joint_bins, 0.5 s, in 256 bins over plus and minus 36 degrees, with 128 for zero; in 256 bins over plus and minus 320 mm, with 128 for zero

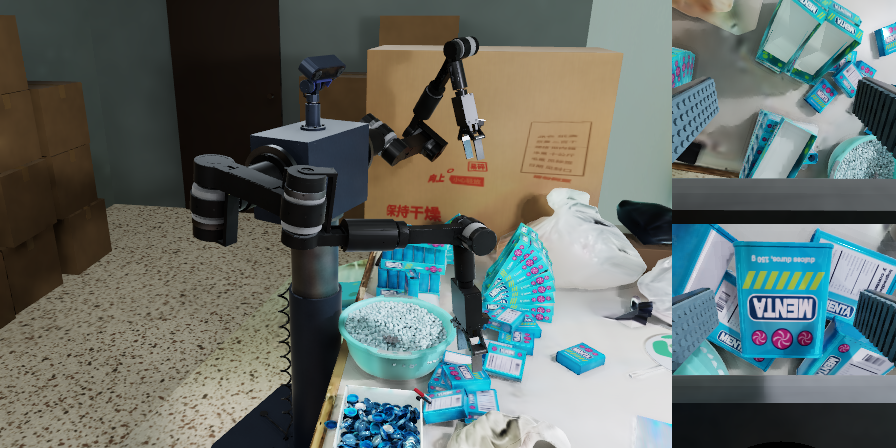R joints -8 86 -52 83 77 8, 550 -81 104, 10 9 -99, 64 -77 0, 84. L joints -56 -2 -110 76 -126 118, 344 489 459, 30 -1 -95, 61 -77 20, 84. Torso joints 216. Base. Camera 889 -1254 884, -49 80 -34, 85 52 0

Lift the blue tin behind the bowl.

115 134 138 121 118 127 255 128 128 128 128 128 128 255 128 128 128 128
